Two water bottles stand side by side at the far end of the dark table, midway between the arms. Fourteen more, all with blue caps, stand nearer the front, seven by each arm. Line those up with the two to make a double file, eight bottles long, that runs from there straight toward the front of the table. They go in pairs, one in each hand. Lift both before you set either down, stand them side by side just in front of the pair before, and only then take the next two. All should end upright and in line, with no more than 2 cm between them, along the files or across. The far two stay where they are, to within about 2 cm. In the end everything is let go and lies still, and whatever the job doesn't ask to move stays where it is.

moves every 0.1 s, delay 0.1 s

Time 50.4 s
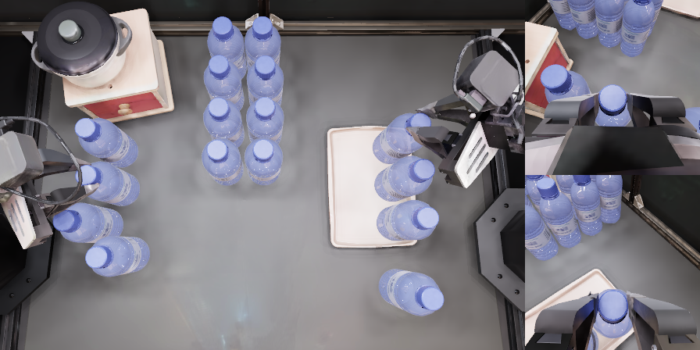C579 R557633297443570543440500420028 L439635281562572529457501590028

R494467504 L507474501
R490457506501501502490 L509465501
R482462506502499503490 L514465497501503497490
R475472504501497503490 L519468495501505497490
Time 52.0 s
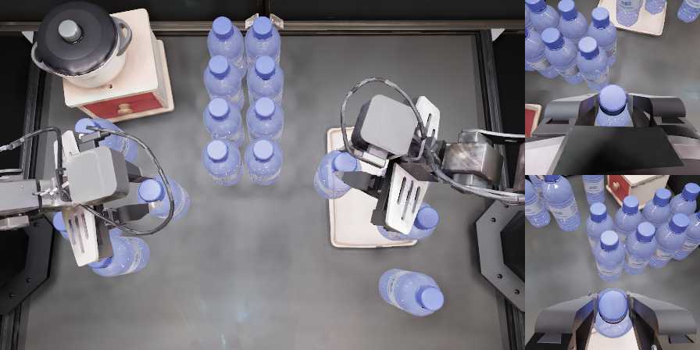C579 R524622277434572522470501405028 L468626273564575516476500597028

R464487473500491504490 L537487495501502495490
R461487476500493504490 L536488497501502495490
R469487483500495504490 L528487497501502495490
R469489491501497504490 L524493499500501496490
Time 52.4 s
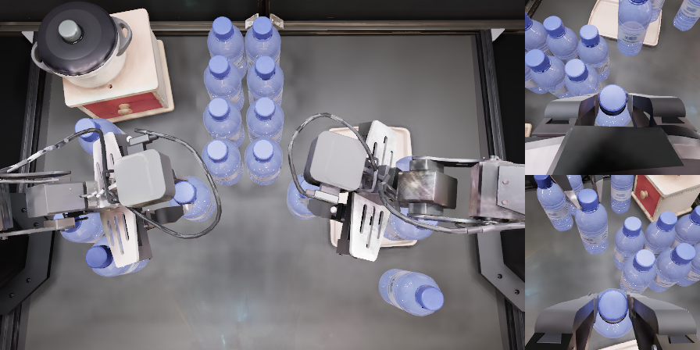C579 R512623270433572516478501402028 L478627273564575515477500597028

R467491498501499504490 L523499500501500496490
R470502502500500505490 L520507499501502495490
R478508503500500505490 L515511498501503495490
R486505502500500505490 L509507497500503496490
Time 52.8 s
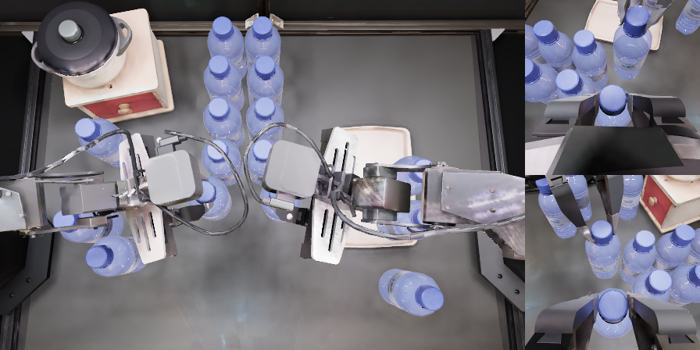C579 R503627270432572515479501402028 L484631273566574515478500598028

R492505501500499504490 L505506497500503497490
R496505501500498504490 L503503499500502497490
R499506501500499503490 L502502500
R500504501 L502501501
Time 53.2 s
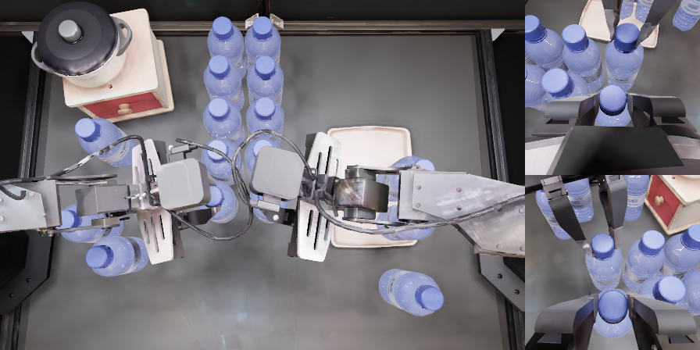C579 R501632271431571514480500402028 L485635272567573513481500598028

R500500500500499503490
R500500500 L499503500500501500490
R501502500 L499505500
R502505500500499501490 L499505500
